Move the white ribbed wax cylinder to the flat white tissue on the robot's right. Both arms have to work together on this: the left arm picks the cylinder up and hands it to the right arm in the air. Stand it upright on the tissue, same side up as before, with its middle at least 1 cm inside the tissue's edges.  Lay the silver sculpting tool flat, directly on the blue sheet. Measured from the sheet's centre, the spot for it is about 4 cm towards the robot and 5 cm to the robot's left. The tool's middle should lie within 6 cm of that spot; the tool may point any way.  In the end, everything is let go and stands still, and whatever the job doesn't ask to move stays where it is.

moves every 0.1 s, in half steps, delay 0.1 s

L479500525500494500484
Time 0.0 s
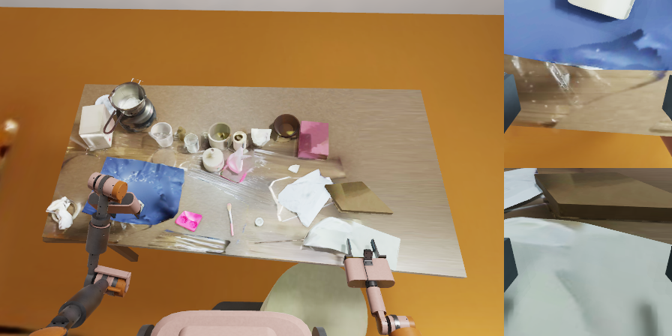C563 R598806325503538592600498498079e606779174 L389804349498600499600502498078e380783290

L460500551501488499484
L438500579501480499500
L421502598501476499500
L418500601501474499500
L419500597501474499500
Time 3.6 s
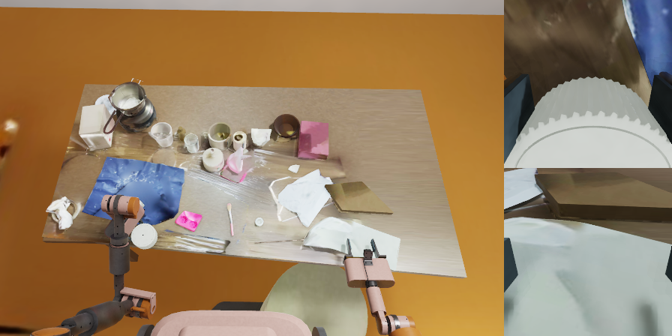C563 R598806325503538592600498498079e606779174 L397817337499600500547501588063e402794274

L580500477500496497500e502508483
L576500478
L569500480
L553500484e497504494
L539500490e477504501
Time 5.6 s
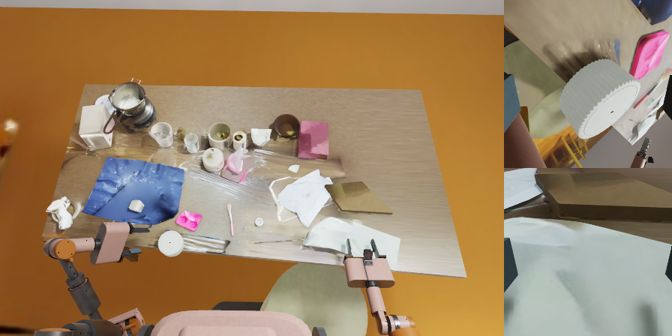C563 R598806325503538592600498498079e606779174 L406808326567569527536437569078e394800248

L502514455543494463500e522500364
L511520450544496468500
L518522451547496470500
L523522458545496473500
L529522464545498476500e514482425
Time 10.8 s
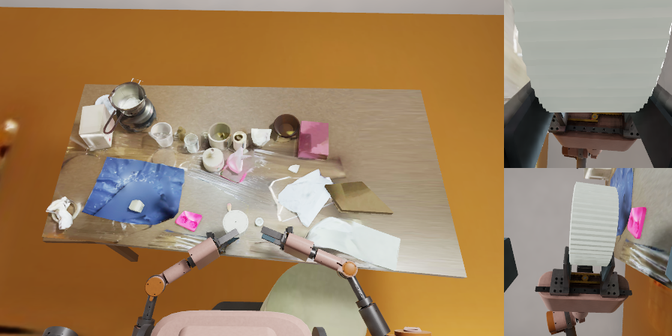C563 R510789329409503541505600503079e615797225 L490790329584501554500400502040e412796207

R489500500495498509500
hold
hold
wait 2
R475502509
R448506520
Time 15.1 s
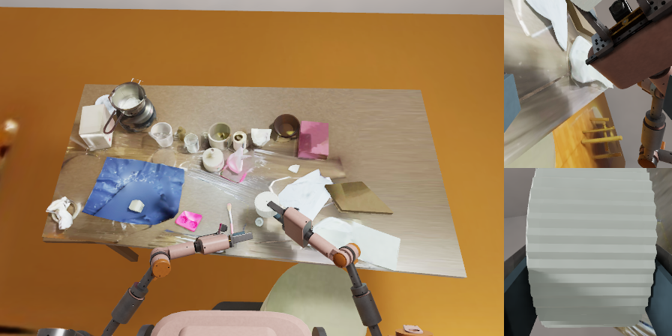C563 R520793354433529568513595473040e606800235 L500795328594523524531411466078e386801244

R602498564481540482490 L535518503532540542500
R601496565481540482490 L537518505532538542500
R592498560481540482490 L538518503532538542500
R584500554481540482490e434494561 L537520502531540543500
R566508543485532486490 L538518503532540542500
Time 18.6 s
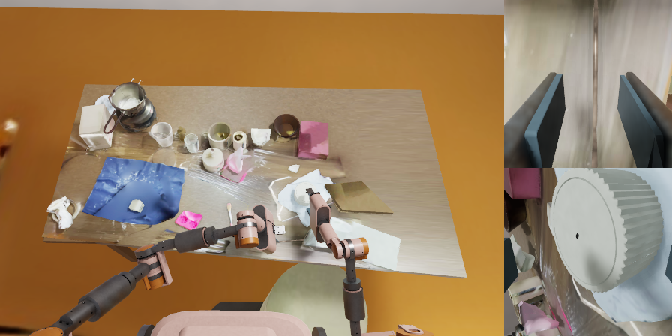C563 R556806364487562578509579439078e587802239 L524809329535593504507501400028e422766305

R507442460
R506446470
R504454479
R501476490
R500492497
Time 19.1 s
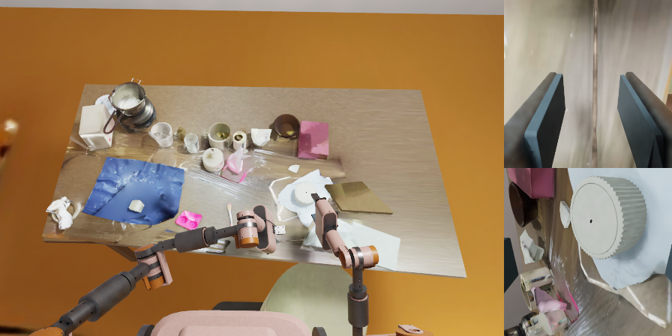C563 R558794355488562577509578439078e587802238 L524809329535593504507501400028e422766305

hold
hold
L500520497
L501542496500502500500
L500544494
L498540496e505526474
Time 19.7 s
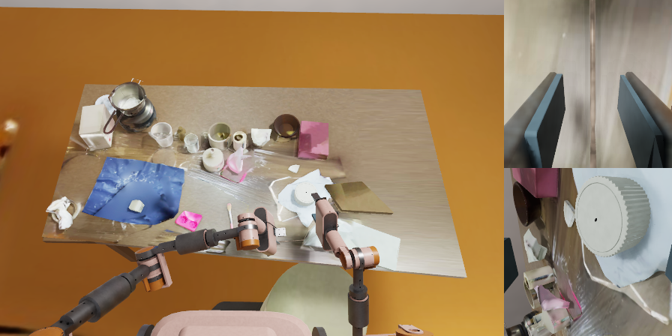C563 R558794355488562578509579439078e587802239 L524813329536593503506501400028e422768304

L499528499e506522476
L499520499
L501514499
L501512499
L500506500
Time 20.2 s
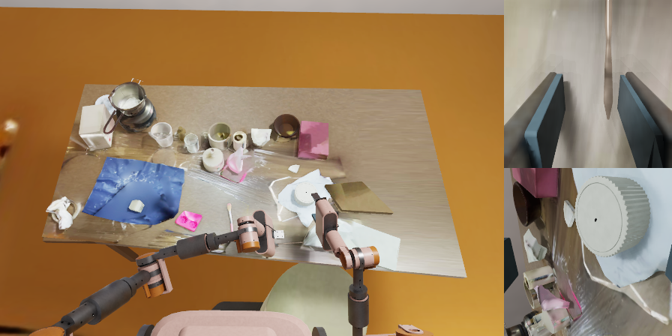C563 R558794355488562578509579439078e587802239 L524820329535594503506501400028e422772300

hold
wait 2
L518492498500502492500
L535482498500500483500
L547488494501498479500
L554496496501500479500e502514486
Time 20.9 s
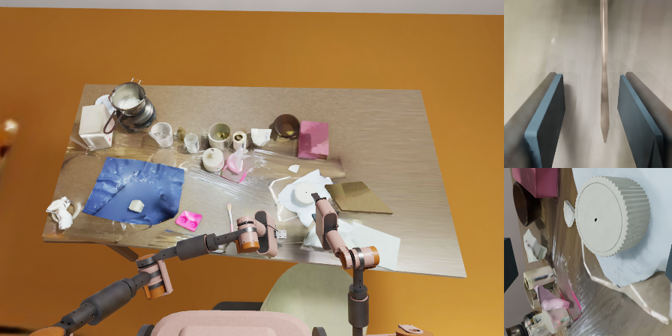C563 R558794355488562578509579439078e587802239 L527819328540591503506501400028e422773299

L549500494501500482500
L542500496501500484500
L528506496500500489500
L516508498
L507510498
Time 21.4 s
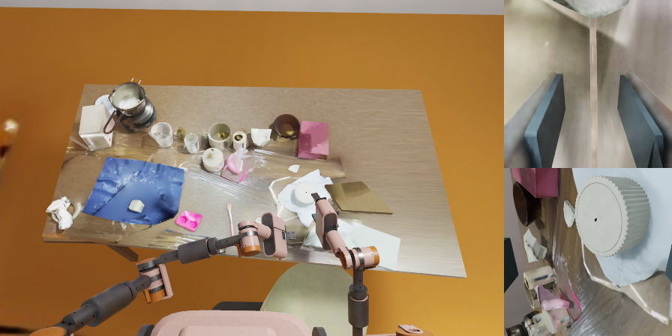C563 R558794355488562578509579439078e587802239 L539819327555583504506501400028e422775297

L503512500
L500508500
hold
hold
hold
L500502497500500500472
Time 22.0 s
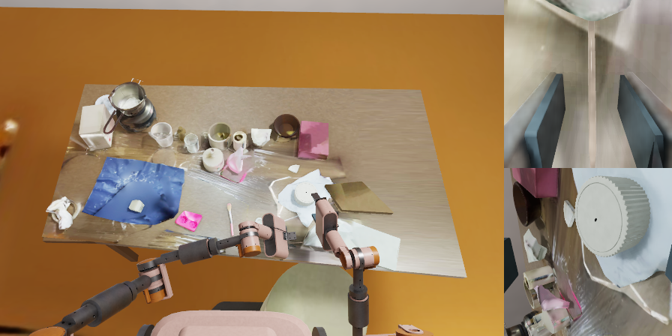C563 R558794355488562578509579439078e587802239 L540820327556583504506501400028e423775297

L499502499500500500472
L500504497500500500492
hold
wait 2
L476500499
L455498498
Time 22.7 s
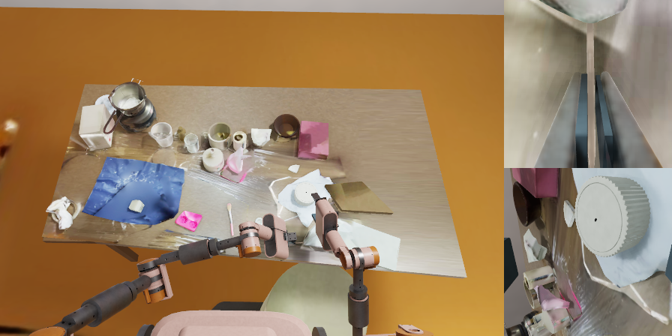C563 R558794355488562578509579439078e587802239 L540820327556583504506501400004e423775297

L442500500e464534474
L439500500e467538466
L439500497
L441498499
L441500499
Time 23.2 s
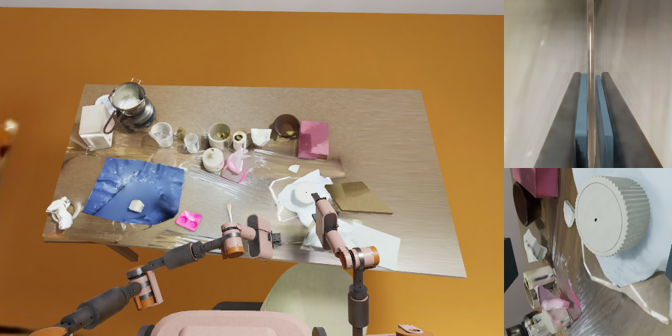C563 R558794355488562578509579439078e587802239 L525819326556583504506501400004e412782292

L441498499e464526471
L439490503e470524471
L441480507
L438462513
L434446520
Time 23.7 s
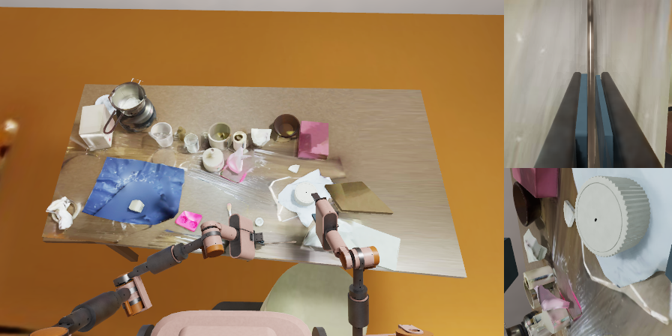C563 R558794355488562578509579439078e587802239 L511818326556583503506500400004e402787288

L443446520500498500497
L451454520e479494508
L473476511e492500500
L493492504
hold
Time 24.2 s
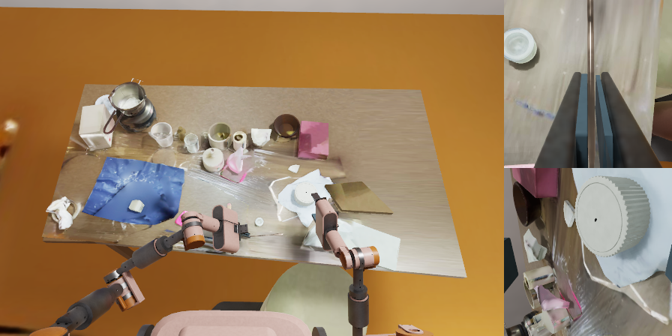C563 R558794355488562578509579439078e587802239 L498807330555583504507500400004e394785291

hold
L475500506500498500497
L451500514
L419500528500496500497
L396500534500494500497
L381502539500492500497
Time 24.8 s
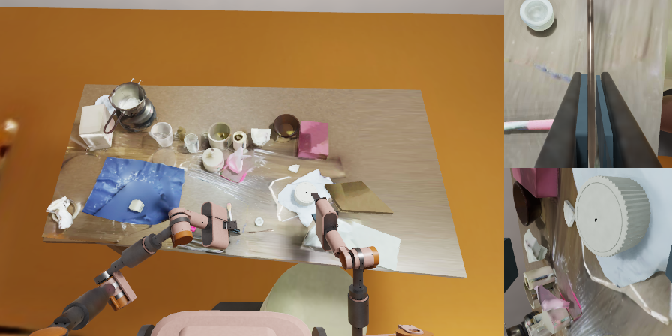C563 R558794355488562578509579439078e587802239 L486806334556583505508500400004e386785290

L377502540500492500497
L375500542500492500497
L375500539499494501497
L374500540499492501497
L374500540501492501497e429484474
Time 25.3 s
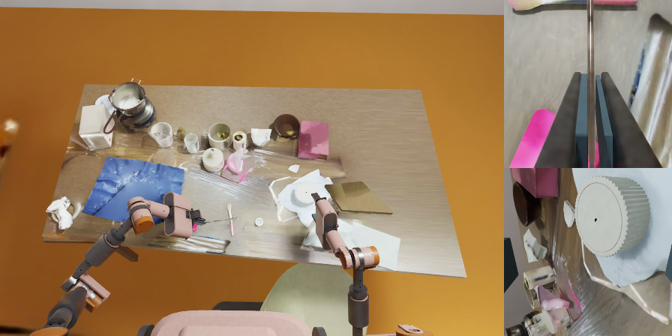C563 R558794355488562578509579439078e587802239 L455806344555583507513500401004e363781286

L374500540501492501497e434482473
L374500543500492500497
L374500540500492500497
L374500540499492501498
L374500540499492501498
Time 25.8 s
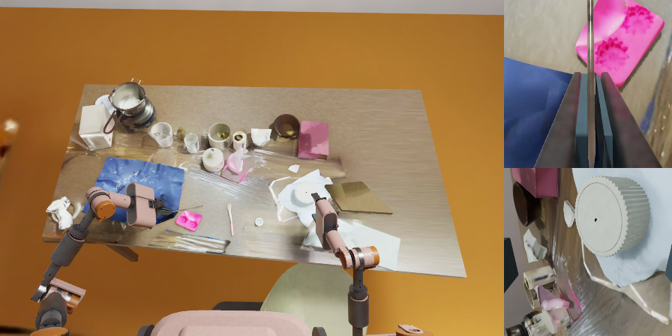C563 R558794355488562578509579439078e587802239 L423806354555583511518501402004e346776280

L374500540500492500498
L375500539500492500498
L374498540499492499498e473476496
L377500540499492499498e480478503
L381502539499490501498
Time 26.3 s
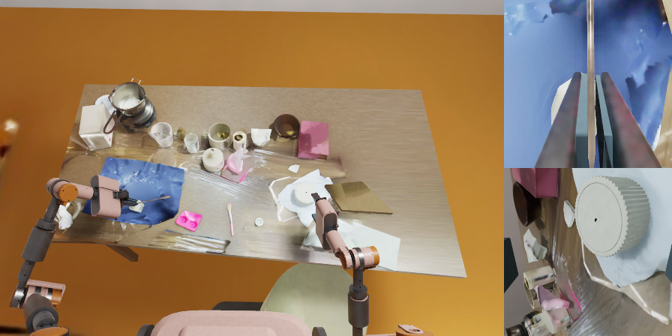C563 R558794355488562578509579439078e587802239 L391808363554583512523500403004e335769277

L402518531499494501498
L419532525499496499498
L449542516
L472546509
L489538503
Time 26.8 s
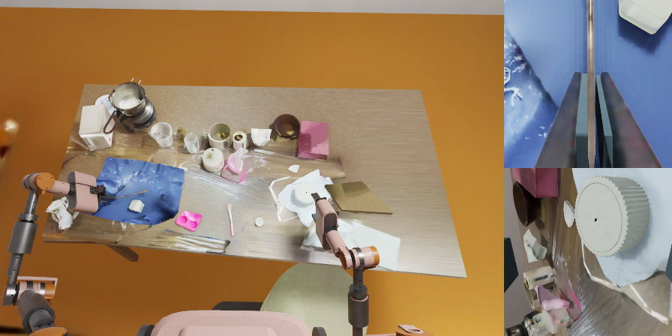C563 R558794355488562578509579439078e587802239 L371813369554583514526499403004e332764278

L497528500
L500514500
hold
hold
hold
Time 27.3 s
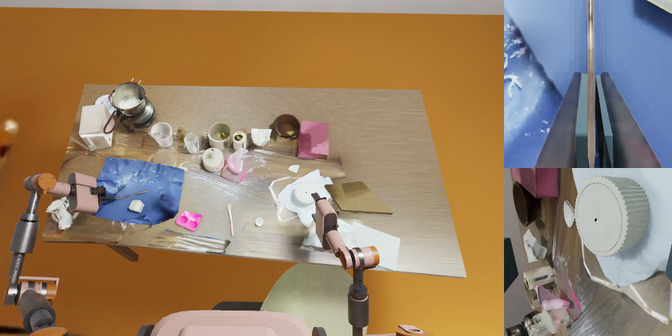C563 R558794355488562578509579439078e587802239 L369818371554583514527500404004e333765278

L501500501501498501514
L501500501501498501513
L500500500500500500506
hold
hold
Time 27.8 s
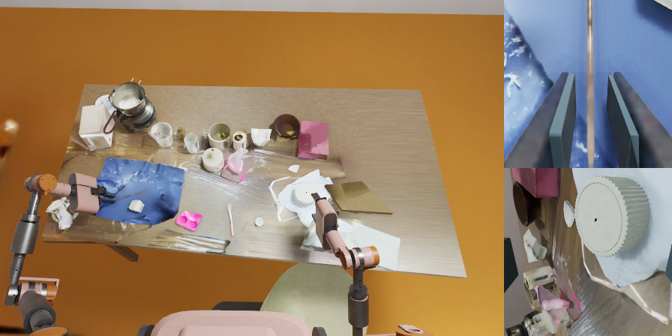C563 R558794355488562578509579439078e587802239 L369818371553583515527500404016e333765278

hold
L494478497
L487458496
L482440496
L477428495
L479434496
L483446498
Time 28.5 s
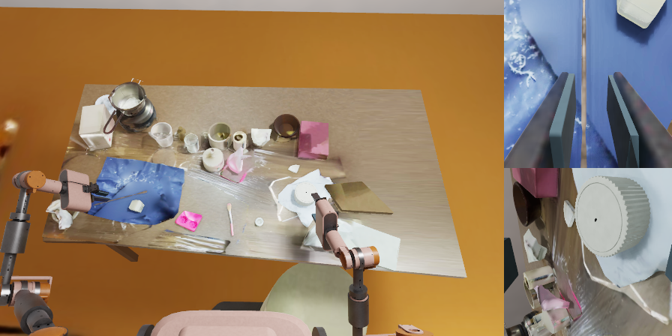C563 R558794355488562578509579439078e587802239 L366807369554583514527499404016e330762278

L487460499
L490470499
L493484499
L497496500
hold
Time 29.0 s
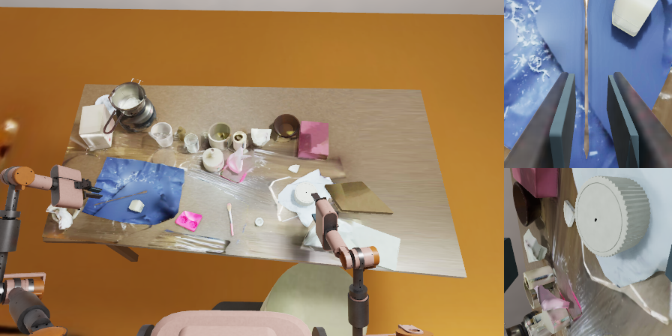C563 R558794355488562578509579439078e587802239 L363799368554583514527499404016e327758279

hold
hold
hold
hold
hold
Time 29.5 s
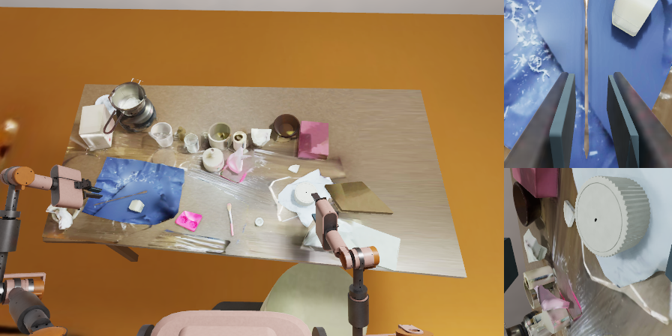C563 R558794355488562578509579439078e587802239 L363799368554583514527499404016e327758279

hold
hold
hold
hold
hold
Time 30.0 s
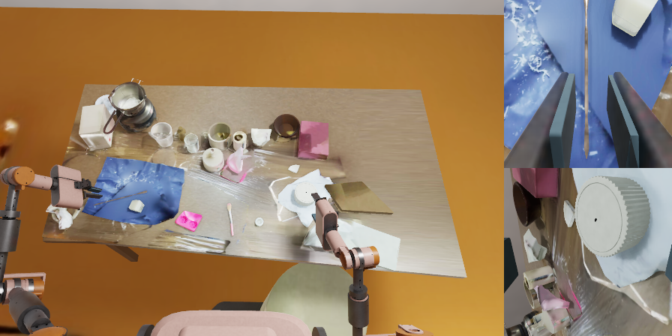C563 R558794355488562578509579439078e587802239 L363799368554583514527499404016e327758279

hold
hold
hold
hold
hold
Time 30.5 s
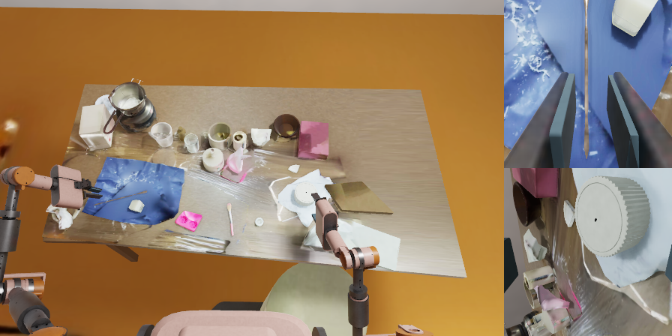C563 R558794355488562578509579439078e587802239 L363799368554583514527499404016e327758279

done
